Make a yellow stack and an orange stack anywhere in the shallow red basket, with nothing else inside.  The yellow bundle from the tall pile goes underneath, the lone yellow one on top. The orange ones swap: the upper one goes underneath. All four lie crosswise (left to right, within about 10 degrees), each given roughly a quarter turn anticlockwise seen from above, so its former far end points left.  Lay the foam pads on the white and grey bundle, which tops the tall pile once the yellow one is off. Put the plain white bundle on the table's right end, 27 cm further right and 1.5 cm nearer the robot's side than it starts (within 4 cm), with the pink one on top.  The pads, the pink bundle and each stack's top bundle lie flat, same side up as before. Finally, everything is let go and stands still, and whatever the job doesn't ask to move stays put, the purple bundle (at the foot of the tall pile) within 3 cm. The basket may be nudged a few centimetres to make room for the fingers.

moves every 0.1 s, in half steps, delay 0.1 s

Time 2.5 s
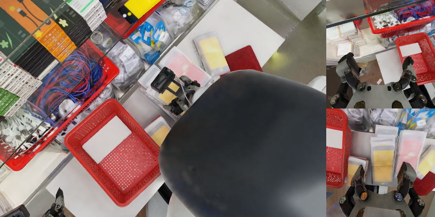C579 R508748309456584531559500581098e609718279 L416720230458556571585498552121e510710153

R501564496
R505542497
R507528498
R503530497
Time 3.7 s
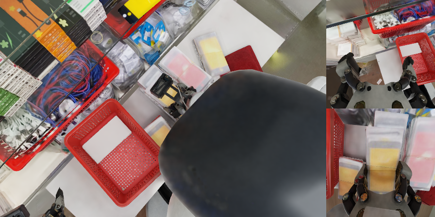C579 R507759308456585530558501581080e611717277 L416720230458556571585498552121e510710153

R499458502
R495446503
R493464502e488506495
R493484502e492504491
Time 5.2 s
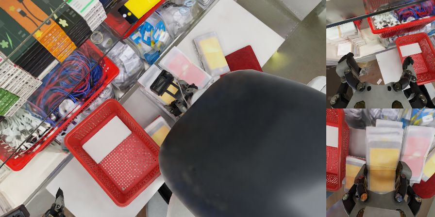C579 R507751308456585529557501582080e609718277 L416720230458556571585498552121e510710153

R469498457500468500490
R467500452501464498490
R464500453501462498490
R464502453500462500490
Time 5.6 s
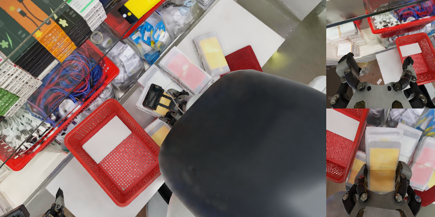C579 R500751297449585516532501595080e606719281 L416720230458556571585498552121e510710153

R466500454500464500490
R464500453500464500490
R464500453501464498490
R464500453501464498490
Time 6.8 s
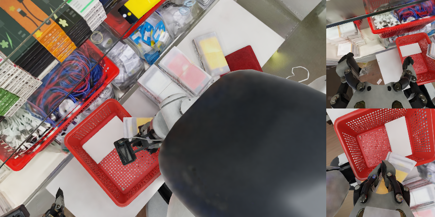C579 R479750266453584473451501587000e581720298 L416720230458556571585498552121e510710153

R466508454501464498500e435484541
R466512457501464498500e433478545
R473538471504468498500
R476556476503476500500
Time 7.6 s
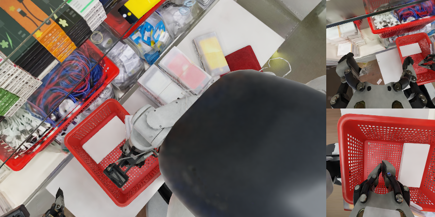C579 R470767255464584460427500568000e568718302 L416720230458556571585498552121e510710153

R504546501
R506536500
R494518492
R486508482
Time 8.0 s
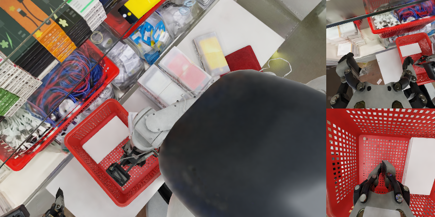C579 R470773255464584460427500568000e567718301 L416720230458556571585498552121e510710153

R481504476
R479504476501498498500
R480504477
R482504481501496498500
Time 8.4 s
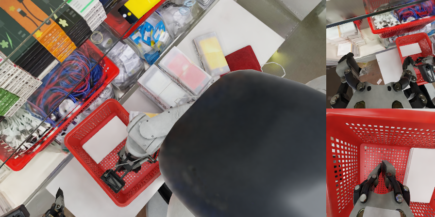C579 R466773249465584460426501567000e563718299 L416720230458556571585498552121e510710153

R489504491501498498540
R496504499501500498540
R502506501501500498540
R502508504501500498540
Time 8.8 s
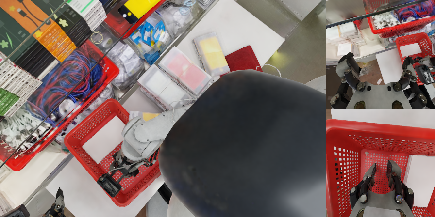C579 R464773247465584459425501566036e561718297 L416720230458556571585498552121e510710153

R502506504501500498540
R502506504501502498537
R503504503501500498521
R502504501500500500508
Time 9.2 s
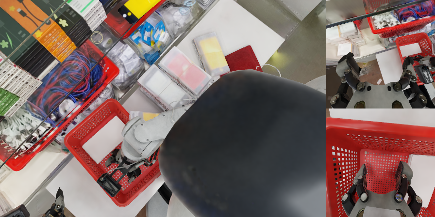C579 R464773248465585460425501566091e561718297 L416720230458556571585498552121e510710153

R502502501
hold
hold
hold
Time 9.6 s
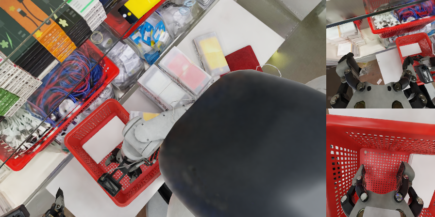C579 R465774248465585460425501566092e561718298 L416720230458556571585498552121e510710153

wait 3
R500478500500500500506
R500456500500500500506
R496424499
R496404502
R499398507500510506500
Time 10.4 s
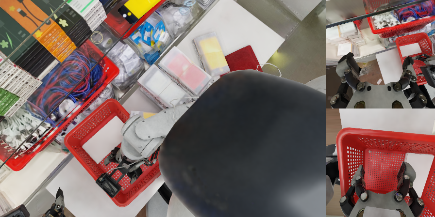C579 R465763248466585460425502566097e561717298 L416720230458556571585498552121e510710153

R507400514500522506500
R529424531499530504500
R541444544498534506500e552498541
R555474556498538506500e573494551
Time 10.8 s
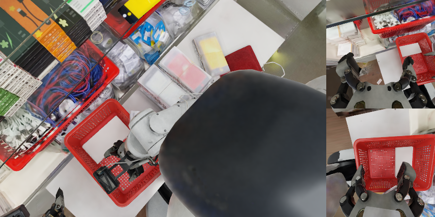C579 R469746253457584467439500579097e565718300 L416720230458556571585498552121e510710153

R558486562499536507500
R563498561497536503500
R562502563497536503500
R562504563499538504500e593482521
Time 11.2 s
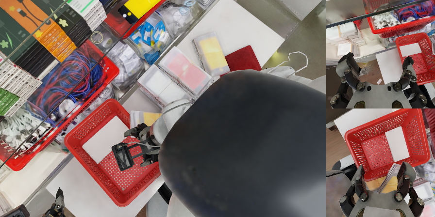C579 R480743266446582479464499593097e582717307 L416720230458556571585498552121e510710153

R563504561499538504500e592476520
R560504559499534504500
R559504557497534503500
R548504545499528502500
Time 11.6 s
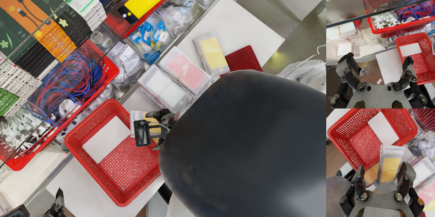C579 R493743281439579496494500600097e601712310 L416720230458556571585498552121e510710153

R536504532499520502500
R518502516500510500500
R506502505
hold
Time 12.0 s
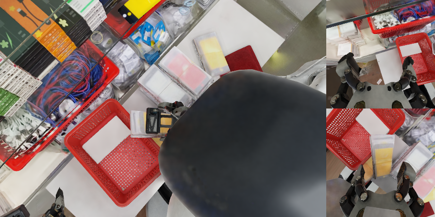C579 R498744285439579502503500600097e609709310 L416720230458556571585498552121e510710153

hold
hold
R490510505487494502500
R484520512473490503500
R485532526470492503500
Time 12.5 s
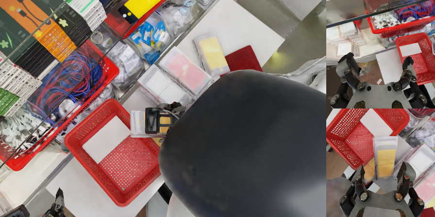C579 R496745284438578493499508600097e609708310 L416720230458556571585498552121e510710153

R483536522470492503500
R484544515476494500500
R483546507484496500500
R484540497492498501500
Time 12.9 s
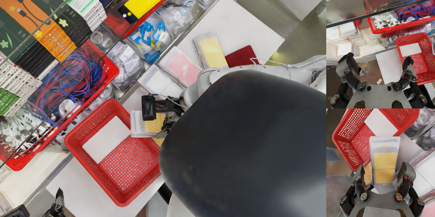C579 R493752287437574474492527596097e610707311 L416720230458556571585498552121e510710153

R485536492
R489528491
R492522493
R495512496500500500460
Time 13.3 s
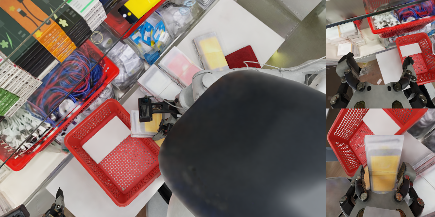C579 R491758285437573472492529595097e608709310 L416720230458556571585498552121e510710153

R498504499500500500460
R500500497500500500460
R498500499500500500460
R498500499500500500460
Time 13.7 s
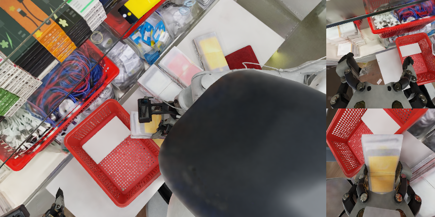C579 R490759285437573473492529595080e608710309 L416720230458556571585498552121e510710153

R500500500500500500460
R502492491
R503484481
R503474481505496494490
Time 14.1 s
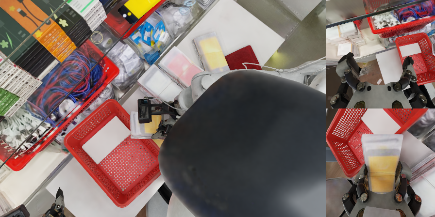C579 R491758284438573473492529595080e606710309 L416720230458556571585498552121e510710153

R501470487513494488490
R493468496520492486490
R492472493522490482490
R493474496523490480490
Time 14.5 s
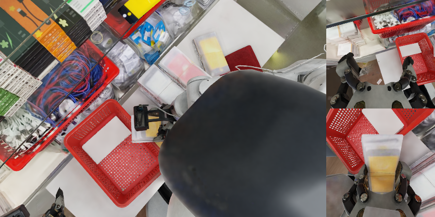C579 R492755282448583479491519598080e600712311 L416720230458556571585498552121e510710153

R490472496524490481490
R490474496524490481490
R493476496524490481490e395442592
R493486499514494491490e429438590
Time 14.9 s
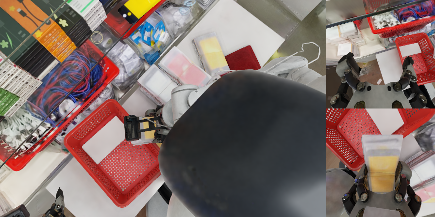C579 R492751280464593490487506599080e586713314 L416720230458556571585498552121e510710153

R494494522513496498490
R498498509
hold
hold
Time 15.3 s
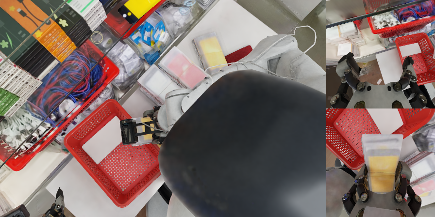C579 R491749282466594494485500599080e577706324 L416720230458556571585498552121e510710153

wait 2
R485500484500490500490
R472500465500478500490
R460500446499468502490
R451500438499464502490e424478505
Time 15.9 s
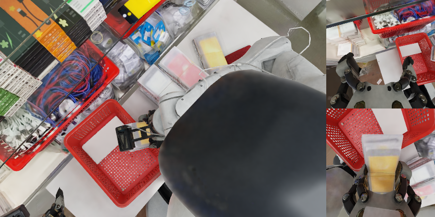C579 R486750275467594490471501596080e570706323 L416720230458556571585498552121e510710153

R446500434500462500490e414470507
R444498443504460501490
R445504438502462501490
R446508434500462500490
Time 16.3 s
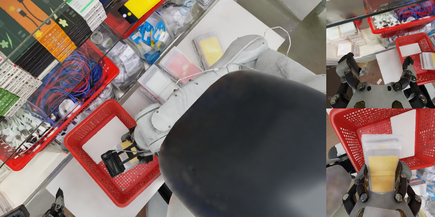C579 R475750262472594481445500583080e555702321 L416720230458556571585498552121e510710153

R455532445500466500490e435472486
R462552456499470502490e447472491
R482574487503484500490
R497582497
